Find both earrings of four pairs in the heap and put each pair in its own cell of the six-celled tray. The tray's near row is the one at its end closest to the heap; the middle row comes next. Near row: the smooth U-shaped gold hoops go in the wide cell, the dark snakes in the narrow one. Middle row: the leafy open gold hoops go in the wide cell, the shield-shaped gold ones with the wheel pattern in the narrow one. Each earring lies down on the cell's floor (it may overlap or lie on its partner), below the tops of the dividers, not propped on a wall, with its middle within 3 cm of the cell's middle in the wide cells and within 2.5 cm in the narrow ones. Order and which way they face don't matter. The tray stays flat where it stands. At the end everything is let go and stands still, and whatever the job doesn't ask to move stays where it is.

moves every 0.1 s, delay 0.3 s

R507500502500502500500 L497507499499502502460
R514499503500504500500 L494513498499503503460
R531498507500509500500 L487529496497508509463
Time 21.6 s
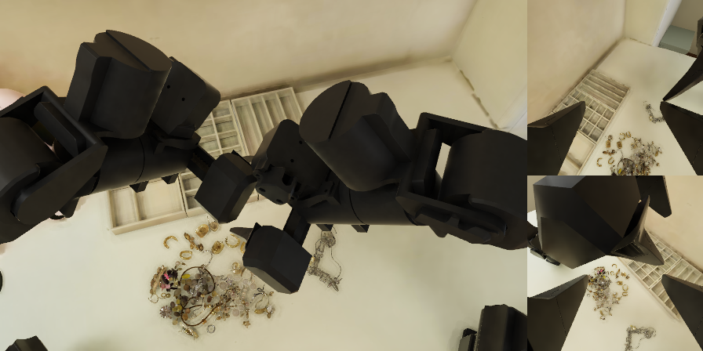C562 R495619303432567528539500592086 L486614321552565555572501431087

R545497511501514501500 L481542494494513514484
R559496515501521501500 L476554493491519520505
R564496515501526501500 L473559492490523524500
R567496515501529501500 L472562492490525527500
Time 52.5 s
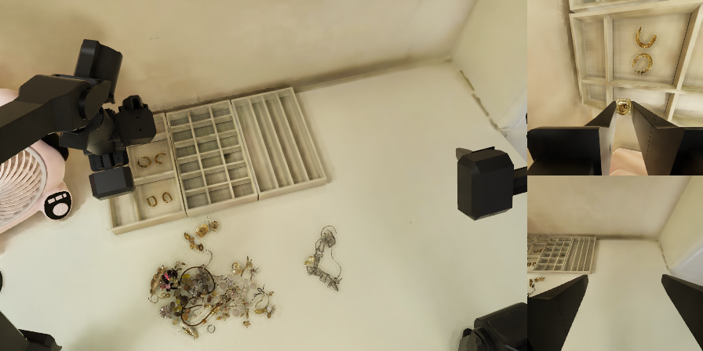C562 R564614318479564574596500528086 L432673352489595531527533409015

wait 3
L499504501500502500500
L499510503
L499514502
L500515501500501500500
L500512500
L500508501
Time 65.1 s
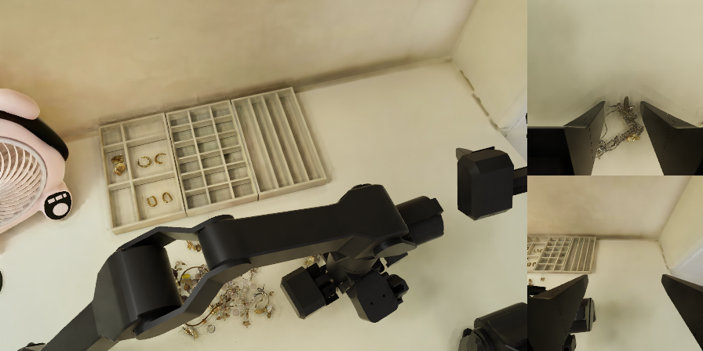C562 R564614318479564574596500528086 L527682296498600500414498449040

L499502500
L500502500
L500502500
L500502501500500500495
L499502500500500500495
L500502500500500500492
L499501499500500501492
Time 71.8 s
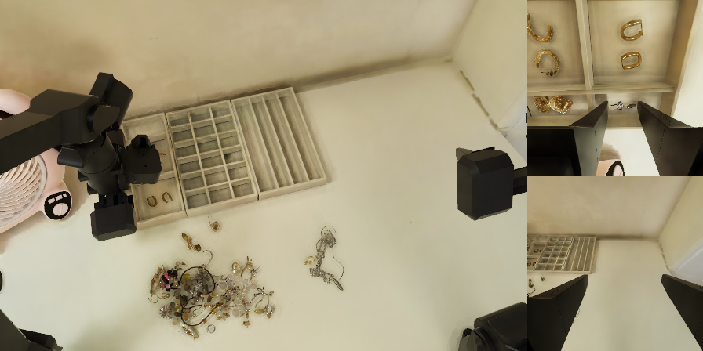C562 R564614318479564574596500528086 L437681330499600499526499403039

L511470493499497500500
L533478480499491499500
L550490469499486498500
L561498463499483498514
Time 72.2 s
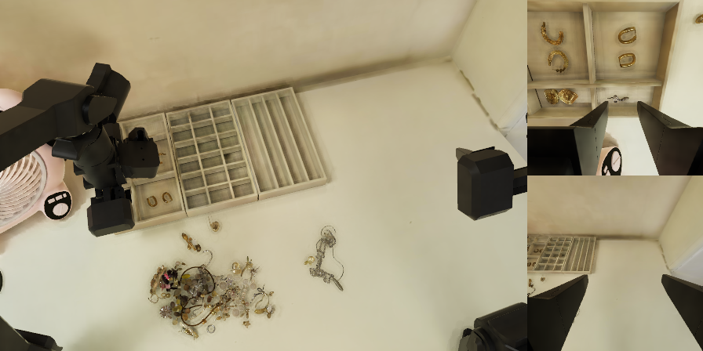C562 R564614318479564574596500528086 L439674329499600498527499404033

L561499463498481498514
L561500462498480498506
L562500462498479498500
L562500463498480498500
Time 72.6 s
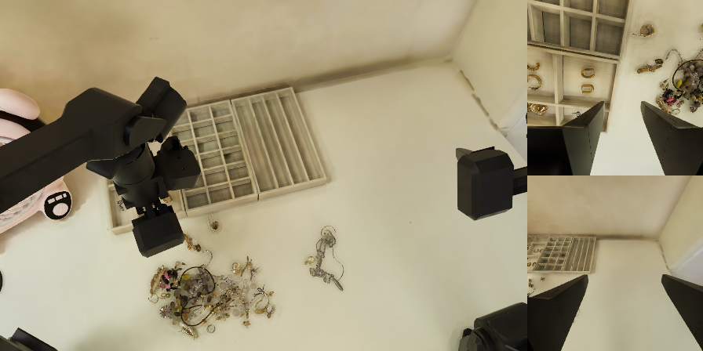C562 R564614318479564574596500528086 L458670317500600497545498411046

L562500463498481498500
L557502466498483498500
L552504468498486498500
L533509480499491499500
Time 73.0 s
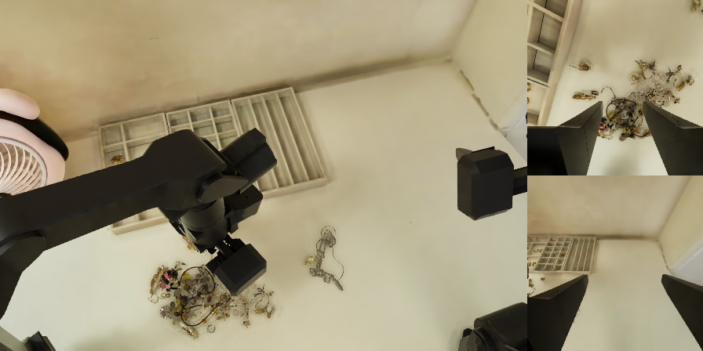C562 R564614318479564574596500528086 L485670300501600496571496429046

L517514490500495500500
L505510498
L501504500
L500500500
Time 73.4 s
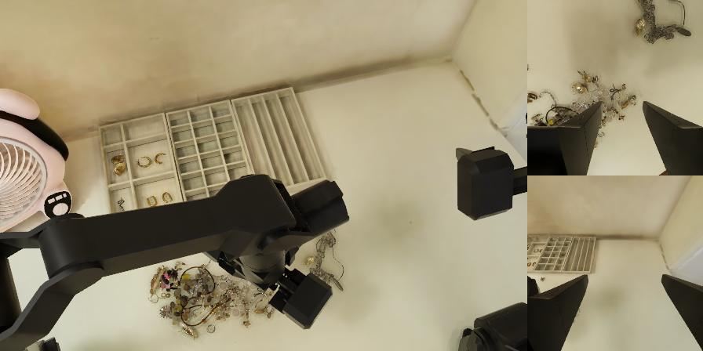C562 R564614318479564574596500528086 L499674292503600495580495440046

hold
hold
hold
hold
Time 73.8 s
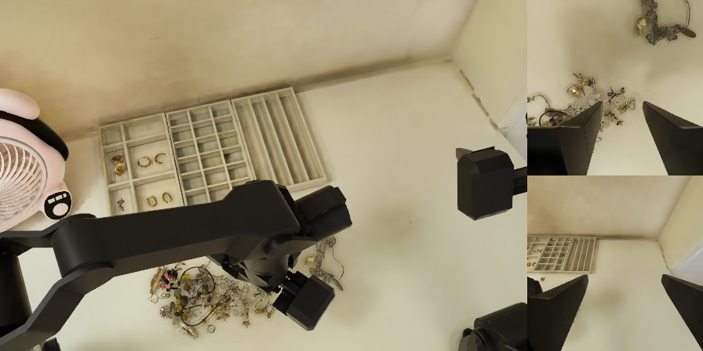C562 R564614318479564574596500528086 L499675291503600495580495441046

hold
L504505497
L508510494
L508514494
L504517497
L501513499
L500509500
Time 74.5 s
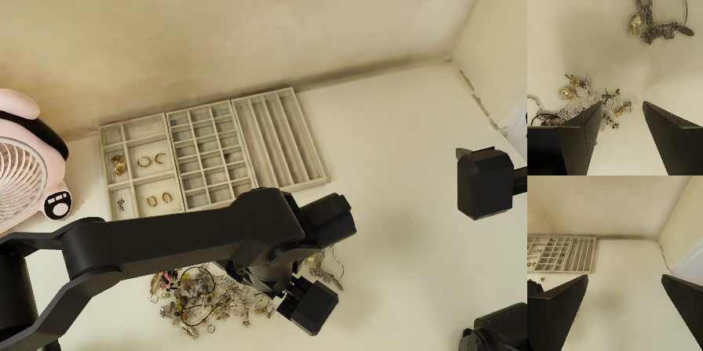C562 R564614318479564574596500528086 L502678289503600496580495440046

L501504501
L502502503
L503501504
L503500506
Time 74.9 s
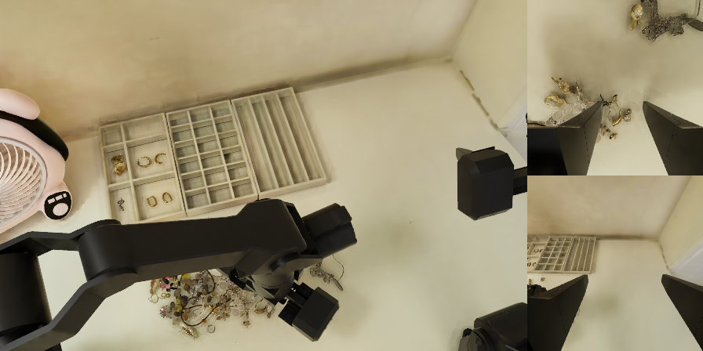C562 R564614318479564574596500528086 L502681289503600496580495440046

L503501505
L502501504
L502497502
L500494501
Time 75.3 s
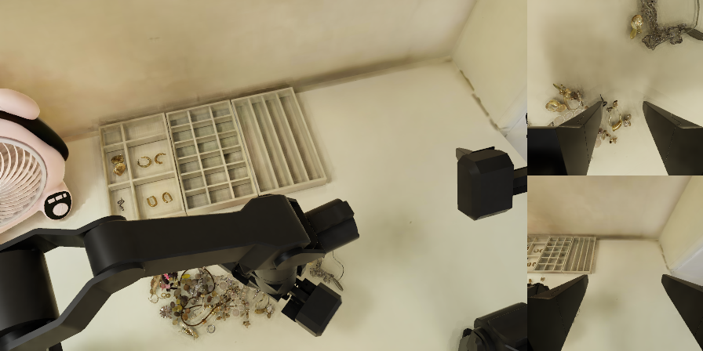C562 R564614318479564574596500528086 L503681291503600496580495441047

L499489501500511500500
L498486501501522500500
L496490503503538500500
L494496503503547501500
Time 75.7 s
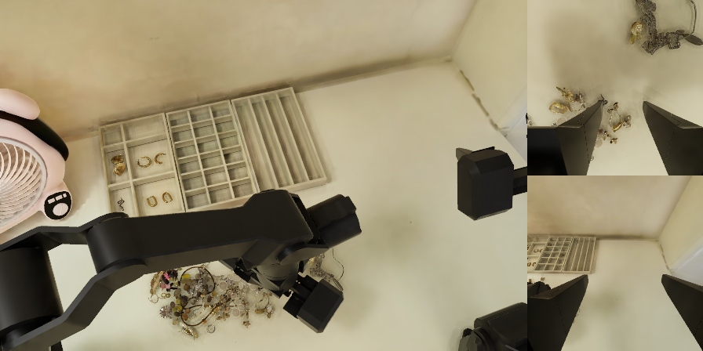C562 R564614318479564574596500528086 L503680292502600496578495438047

L494498504503552501500
L494498504503552500500
L494498503504552500500
L494498503504552501500
